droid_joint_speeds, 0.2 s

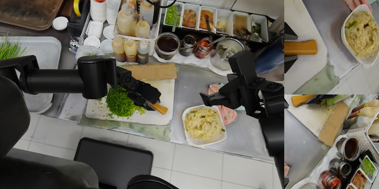R joints 49 -66 -47 -127 -43 49 42, 361 -386 185, 43 43 -79, 71 -71 0, 107. L joints -45 8 -81 -93 3 41 -44, 301 -210 37, -13 -61 -78, -92 37 -14, 29. Camera 111 -201 753, 29 6 -95, 20 -98 0

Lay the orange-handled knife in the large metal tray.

[0.00, 0.00, 0.00, 0.00, 0.00, 0.00, 0.00, 0.00, 0.00, -0.01, 0.00, 0.01, 0.00, 0.00, 0.00, 1.00]
